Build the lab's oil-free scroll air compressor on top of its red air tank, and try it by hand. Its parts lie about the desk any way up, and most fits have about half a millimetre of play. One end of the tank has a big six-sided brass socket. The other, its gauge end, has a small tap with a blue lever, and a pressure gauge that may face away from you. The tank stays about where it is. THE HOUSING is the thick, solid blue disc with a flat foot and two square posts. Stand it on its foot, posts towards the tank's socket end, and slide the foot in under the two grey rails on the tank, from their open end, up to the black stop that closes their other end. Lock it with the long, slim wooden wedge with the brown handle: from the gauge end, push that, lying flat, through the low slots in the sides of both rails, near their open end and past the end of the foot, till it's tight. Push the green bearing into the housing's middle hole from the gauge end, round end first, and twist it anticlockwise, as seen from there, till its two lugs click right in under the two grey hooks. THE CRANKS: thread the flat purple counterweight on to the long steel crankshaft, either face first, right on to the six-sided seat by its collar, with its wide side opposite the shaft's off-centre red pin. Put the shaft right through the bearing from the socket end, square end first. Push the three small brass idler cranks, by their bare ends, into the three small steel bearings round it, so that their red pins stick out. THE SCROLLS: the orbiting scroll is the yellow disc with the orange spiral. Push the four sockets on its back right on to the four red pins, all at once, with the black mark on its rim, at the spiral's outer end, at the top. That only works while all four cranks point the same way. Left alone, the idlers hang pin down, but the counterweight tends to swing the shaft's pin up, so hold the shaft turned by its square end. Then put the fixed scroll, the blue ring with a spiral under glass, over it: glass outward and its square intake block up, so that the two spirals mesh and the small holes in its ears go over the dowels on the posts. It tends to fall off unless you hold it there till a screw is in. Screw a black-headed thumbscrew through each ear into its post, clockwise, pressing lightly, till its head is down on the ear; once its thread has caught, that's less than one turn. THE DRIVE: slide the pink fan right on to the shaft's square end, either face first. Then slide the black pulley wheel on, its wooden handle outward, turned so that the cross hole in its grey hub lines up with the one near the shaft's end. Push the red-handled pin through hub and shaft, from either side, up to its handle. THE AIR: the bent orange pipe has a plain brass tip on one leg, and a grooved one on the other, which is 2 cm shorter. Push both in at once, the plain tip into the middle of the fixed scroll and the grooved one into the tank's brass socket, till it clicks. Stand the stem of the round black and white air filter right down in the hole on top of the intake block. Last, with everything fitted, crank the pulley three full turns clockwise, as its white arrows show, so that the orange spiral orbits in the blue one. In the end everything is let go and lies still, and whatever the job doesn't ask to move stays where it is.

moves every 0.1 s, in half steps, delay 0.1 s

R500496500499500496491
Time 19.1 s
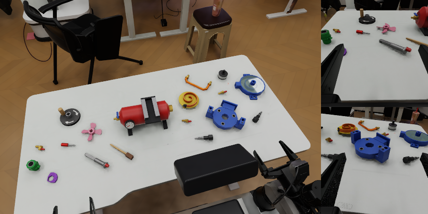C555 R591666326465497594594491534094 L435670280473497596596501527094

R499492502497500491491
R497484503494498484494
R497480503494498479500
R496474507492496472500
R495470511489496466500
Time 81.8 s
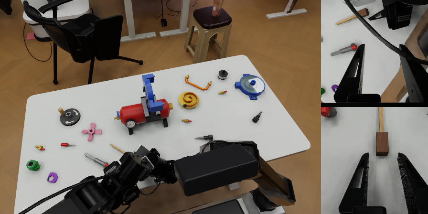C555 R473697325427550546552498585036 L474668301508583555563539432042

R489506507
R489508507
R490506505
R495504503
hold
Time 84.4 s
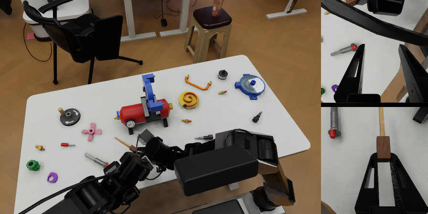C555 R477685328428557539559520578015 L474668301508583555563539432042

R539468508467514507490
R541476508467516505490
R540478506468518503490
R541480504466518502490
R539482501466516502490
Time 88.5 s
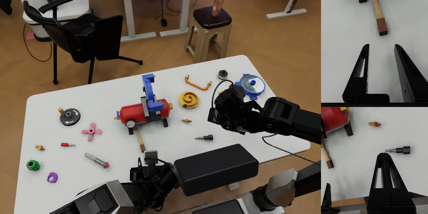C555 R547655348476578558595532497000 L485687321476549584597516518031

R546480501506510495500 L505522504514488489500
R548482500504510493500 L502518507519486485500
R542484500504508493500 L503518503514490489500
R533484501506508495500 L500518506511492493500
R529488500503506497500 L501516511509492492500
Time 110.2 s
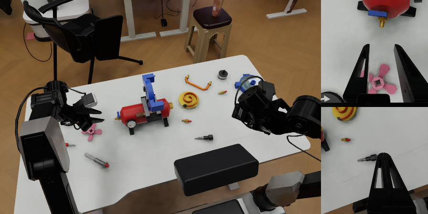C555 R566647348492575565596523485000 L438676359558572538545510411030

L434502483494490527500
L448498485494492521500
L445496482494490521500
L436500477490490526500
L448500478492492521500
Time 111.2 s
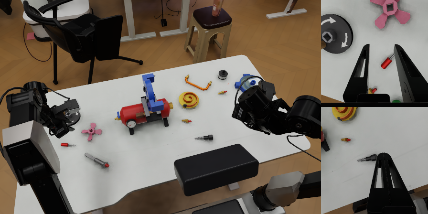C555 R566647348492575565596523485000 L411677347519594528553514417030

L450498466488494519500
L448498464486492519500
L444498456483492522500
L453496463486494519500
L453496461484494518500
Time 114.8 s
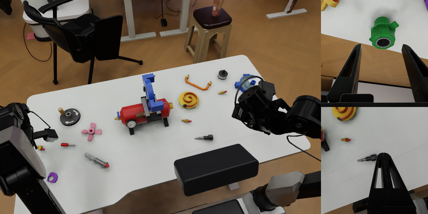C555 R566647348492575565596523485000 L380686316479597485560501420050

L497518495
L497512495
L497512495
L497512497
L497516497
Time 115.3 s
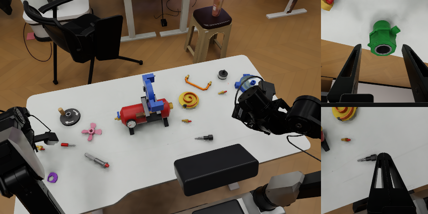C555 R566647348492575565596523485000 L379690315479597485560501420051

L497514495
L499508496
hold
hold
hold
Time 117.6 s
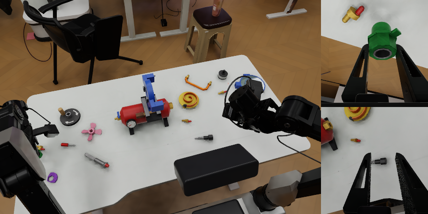C555 R557649351486573567597523495030 L382686325482598503557512419032

R444514506504484499500 L520502565528510496490
R450512506504486499500 L519500556524510497490
R451514504504486499500 L520498552523510499490
R442514506506484500500 L523496563528514496490
R451514502504486499500 L522496552524512497490
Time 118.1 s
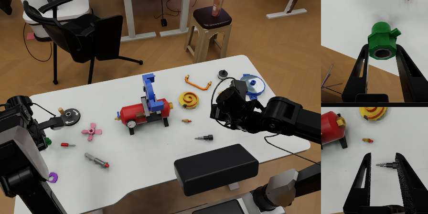C555 R545651353478570568597524507030 L386686339487596525551528419032

R450518500504486499500 L524496553523512499490
R441518501506484500500 L529492563528514496490
R452514500504486499500 L524492551524512497490
R451520496505486497500 L525490549523512499490
R441520495506482500500 L531486557528516498490
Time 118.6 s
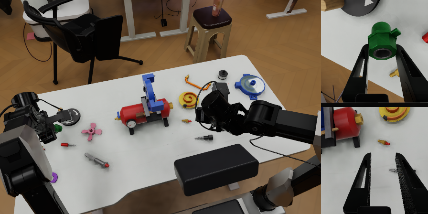C555 R535654354472567569596522517030 L392686351493590542545541421032

R452516494504486499500 L526488545521514498490
R452520492504486499500 L530486546521516498490
R439520488506482500500 L538482555528518496490
R453516490504488499500 L529484542523514499490
R452522488504486499500 L534482539523516499490
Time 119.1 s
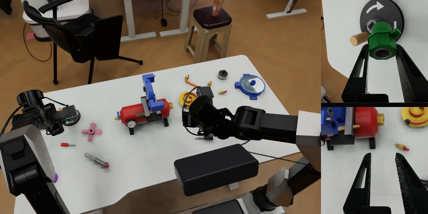C555 R521658353463564568593521531030 L400684364503579561536556426032

R439520486508482500500 L542478548528520496490
R429526479510478501500 L549472554532522497490
R428534475509478498500 L555472552534524498490
R431534471509480498500 L557470546534526500490
R432532469508480500500 L557468540532526499490
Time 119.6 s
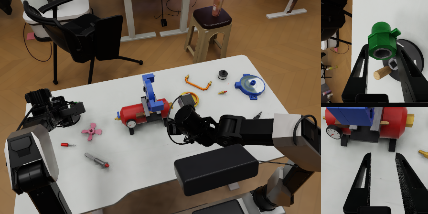C555 R508662350453558566587519545030 L409679374516563576527571435032

R432532467508478500500 L561468535532528499490
R433532465510478501500 L562466531534528500490
R436534462510480501500 L562470523531526501490
R438536456511480499500 L563472519529526500490
R441538453511478499500 L565472513531528501490
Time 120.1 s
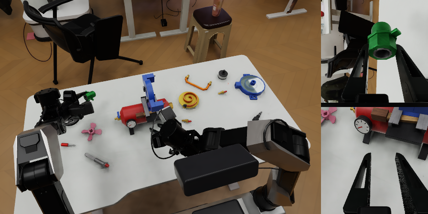C555 R492668343442552562578515561030 L424672382535541584516586452032

R443536454510478501500 L564472509530530503490
R445538452510480501500 L564474502530528503490
R446538451510480501500 L565476498529528502490
R449538445510478501500 L567474493530528505490
R452538444512480502500 L566478488530528505490
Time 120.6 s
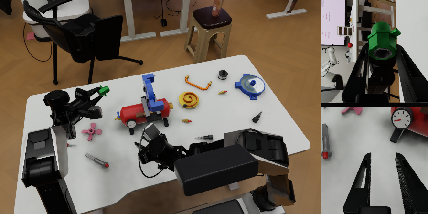C555 R477677332430544556565509575030 L441665383557519580504597475032

R455540441512480503500 L566478482530530505490
R456542439512480503500 L566482480527528506490
R459542440512480502500 L566484476529528507490
R459540440512480502500 L567484470529528507490
R466538446510482503500 L566488467529528507490
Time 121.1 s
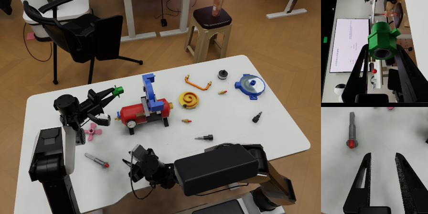C555 R466685319420537548552501585030 L456659377575503566496600500032

R471532458508486502500 L562492468527526506490
R481520473504490501500 L544496480519516506490
R482514482502494501500 L536498486513512504490
R483508487501496502500 L534496485513510504490
R481506486503496503500 L536496486513510504490
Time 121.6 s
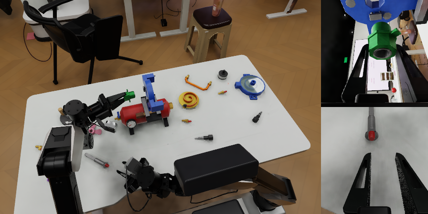C555 R462690313417534544546499589030 L467658372584497555493598516032

R487508488 L531498488510510503490
R488506492 L524498497506506502490
R488502497 L518498501
R488502498 L518496503
R489502501 L517496505
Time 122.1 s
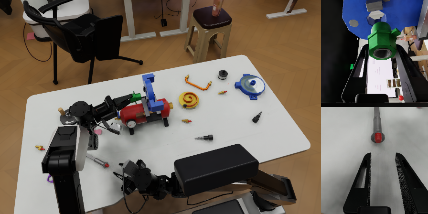C555 R459691313416533543545498589030 L472659371586496551493598519032

R489504501 L517496505
R492506500500496500500 L517496505
R494504500 L512498502
L506498502
hold
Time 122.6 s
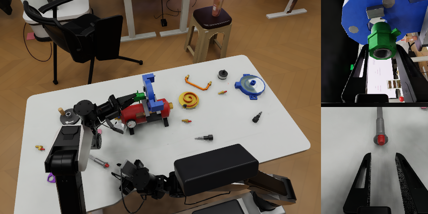C555 R457692313416533542544498590030 L475658372586496551493598519032

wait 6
L506496502
L510494503502500499490
L512494503
L508498502
hold
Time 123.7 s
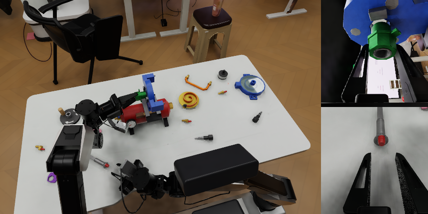C555 R457692313415533542544498590030 L477657372586495551493597522032

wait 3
L502500501
L504500501501500498490
L506500502
L506500502
L510500503
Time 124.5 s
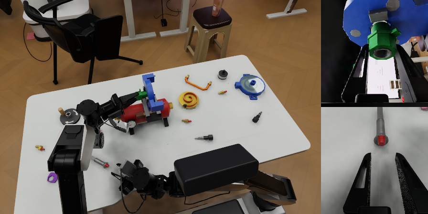C555 R457692313415533542544498590030 L478657373586494551494597522032

L513498504
L518500503
L516502503
L515500505
L515500505
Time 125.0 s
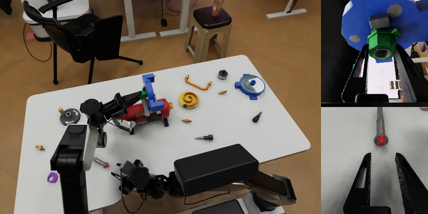C555 R457692313415533542544498590030 L481657374586494551494598521032

L513500504
L508500502
L506500502
L506500500
L508502500
L510502503
L508502502
L500500500
L500500500
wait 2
L502500501485500495490
L502502501469500491490
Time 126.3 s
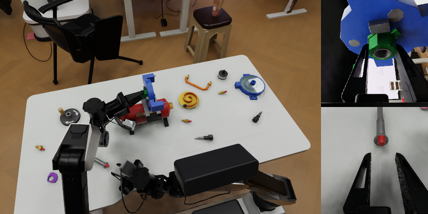C555 R457692313415533542544498590030 L482657374586494551495598521032

L504502501462500489490
L502502501462500489490
L502502501462500489490
L502502501463500491490
L502500501463500491490
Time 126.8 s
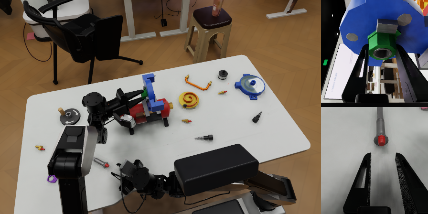C555 R457692313415533542544498590030 L482657374586503551505599487032

L502500501462498489490
L502500501462498489490
L502500501464500489490
L502500501464500489490
L504500501464500489490
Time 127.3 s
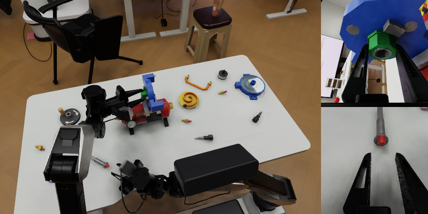C555 R457692313415533542544498590030 L482658374586511549514588456032

L504500501464500489490
L502502501462500489490
L502502501462500489490
L504502501464500489490
L504502501479500494490
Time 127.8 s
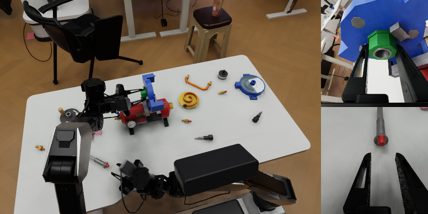C555 R457692313415533542544498590030 L482658374588518545521569431032

L504502501488500497490
L500500500500500500490
hold
hold
hold
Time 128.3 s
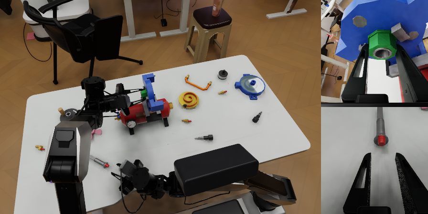C555 R457692313415533542544498590030 L482658374588518544521567429032

L500502500498500499520
L500502500498500499520
L500502500498500499517
hold
hold
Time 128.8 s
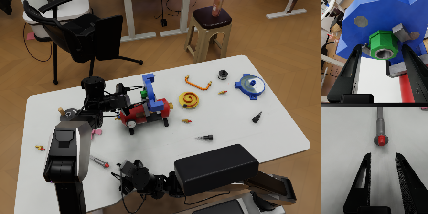C555 R457692313415533542544498590030 L482658374588518544522567429050

hold
R486506506
R475510513498502501500
R472516517
R477516514496500499500
R483510509
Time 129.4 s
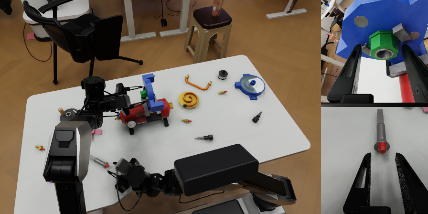C555 R452694315415533542544499590030 L482658374588518544522567429050

R487506509
R488506507498502501500
R488508507
R488508507
R488508507498500501500
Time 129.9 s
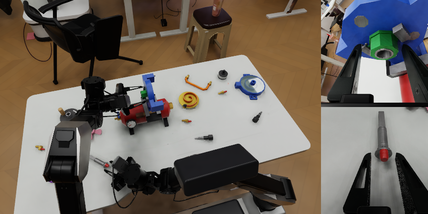C555 R449695316415532542544501590030 L482658374588518544522567429050

R492506506
R497506503
hold
hold
hold
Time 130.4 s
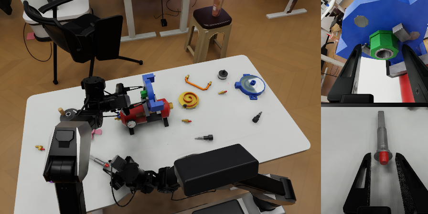C555 R448696317415532541544501590030 L482658374588518544522567429050

R500498500498500499470
R500498500498500499470
R500500500500500500483
R502500501501500498490
R502500501501500498490
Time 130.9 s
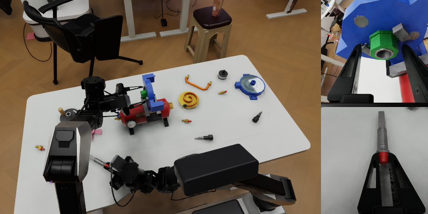C555 R448696317415533541544502590012 L482658374588518544522567429050

R500500500500500500490
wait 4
L488498492
L475494486
L452492478
L434484470
L452488479
L448496485498490501500
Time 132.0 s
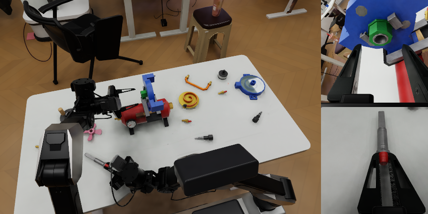C555 R448696317415533541544502590012 L473656370588518545522567429050

L441504482494486500500
L423508479492482500500
L444502485496488499500
L449504483494488498500
L442508479492484500500
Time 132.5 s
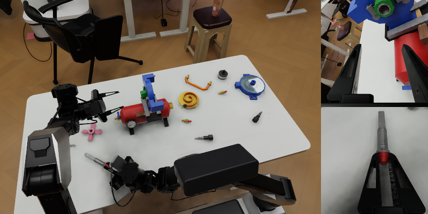C555 R448696317415533541544502590012 L460658366583520552530563428050

L424510475490480499500
L446506484494486498500
L449508481494486498500
L443512473492482498500
L426512468490478497500
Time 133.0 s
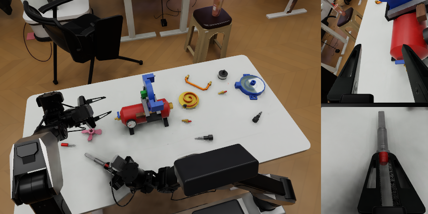C555 R448696317415533541544502590012 L448660362577523560539558428050

L448508478494484498500
L453508476492484498500
L447512468490480497500
L431514459488476497500
L452510471492484498500
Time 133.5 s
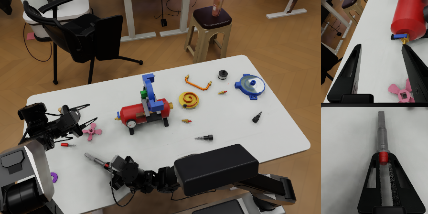C555 R448696317415533541544502590012 L434663356567526570552551431050

L457512468492484498500
L451514460492480498500
L438516450489474495500
L460510467493482496500
L465512464493482496500
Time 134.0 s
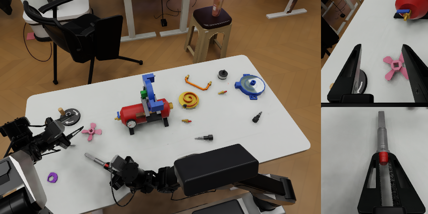C555 R448696317415533541544502590012 L422666347556529578564544437050

L459516455491480495500
L447518447491476495500
L450518443490474493500
L454520438488472492500
L461518442490474493500
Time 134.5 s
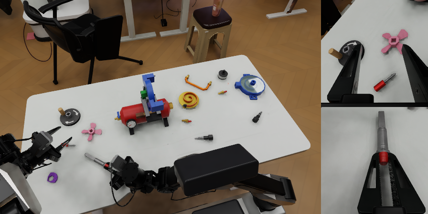C555 R448696317415533541544502590012 L411671335541534585578535448050

L463520441490474491500
L465522435490472491500
L469520443492474493500
L476520441492474491500
L478522435491472489500
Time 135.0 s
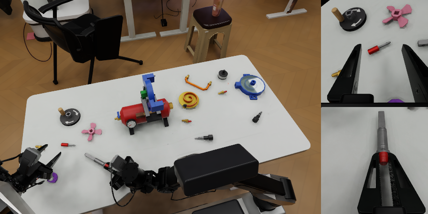C555 R448696317415533541544502590012 L403676321525538589590525464050

L481520444492476491500
L485520444492474491500
L488526436491470489500
L489520445492476491500
L495522446493476489500
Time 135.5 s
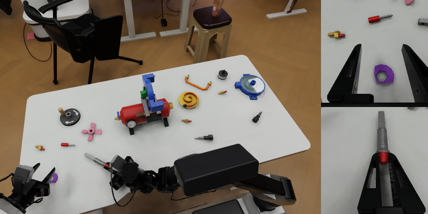C555 R448696317415533541544502590012 L400682307509543590597514483050

L497526441493472488500
L500520452495476490500
L501520461494478492500
L505520464494480492500
L507522462497480491500
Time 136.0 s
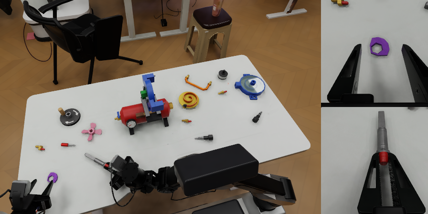C555 R448696317415533541544502590012 L399687297496548588600505501050

L504516472498484493500
L503516484497488495500
L501516496497490497500
L502518501497492497500
L504514501
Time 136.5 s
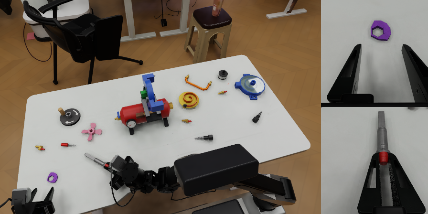C555 R448696317415533541544502590012 L399690293489550586599501512050

L505512506
L502510509
L502510513
L502508509
L503504505
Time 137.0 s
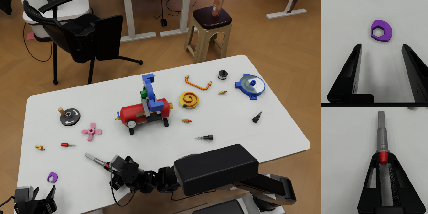C555 R448696317415533541544502590012 L399692295488550586599500513050

hold
hold
hold
L500512515
L498520527
L503520526
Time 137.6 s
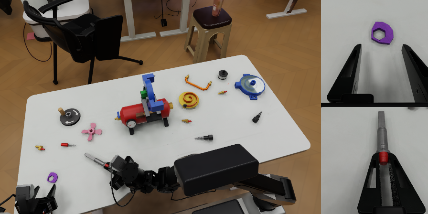C555 R448696317415533541544502590012 L399694298488550586599501514050

L504518522
L502514521
L503514520
L502512515
L502508507
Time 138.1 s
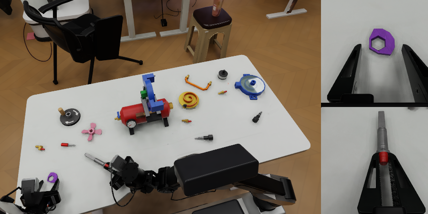C555 R448696317415533541544502590012 L399697302488550586599501513050

L502506507
L501506511
L500510513
L501510511
L501506504
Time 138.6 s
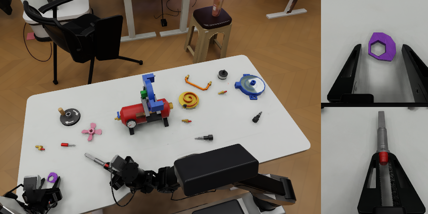C555 R448696317415533541544502590012 L398699305489551586599501513050

hold
hold
hold
L502500501500500500460
L502500501500500500460
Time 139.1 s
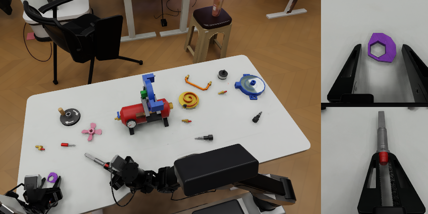C555 R448696317415533541544502590012 L398699305489551585599500513038

L500500500500500500463
L500500500500500500466
L500500500500500500466
L500500500500500500466
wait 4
R500488500 L500490500
R500476500 L500482500
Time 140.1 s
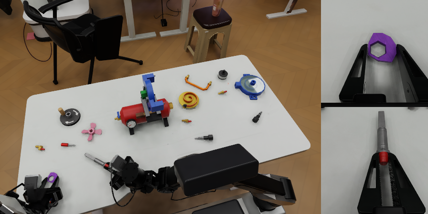C555 R448696317415533541544502590012 L399699305489551585599500513035

R498460499502498499490 L500466500
R496442501506494502490 L498450501502498501490
R489432501513486504490 L490448505499492489490
R485432502519482506490 L485452508499486477490
R485442502524480505490 L483460509498482470490
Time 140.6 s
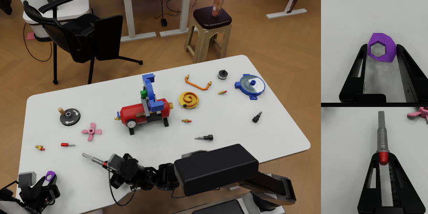C555 R447689316413534537537494593012 L399692305490553584598491517035

R485450502525480505490 L483464508496482470490
R485448502525480507490 L486468506495482469490
R485448502527478508490 L488468507496482470490
R487446500527480508490 L489468507496482470490
R487448500527480508490 L490468505495482469490
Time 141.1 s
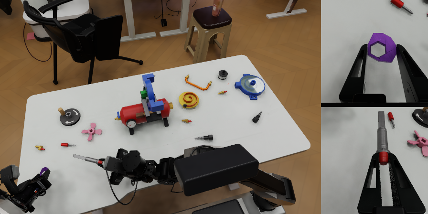C555 R444682316407527525517470594012 L396685306494560580585462536035

R487448500528480510490 L493466504494480471490
R489448501528482512490 L495466503494480471490
R493450502528484512490 L499464502494480471490
R494452500530482511490 L500464500494480471490
R494452500530482511490 L501462498494480471490
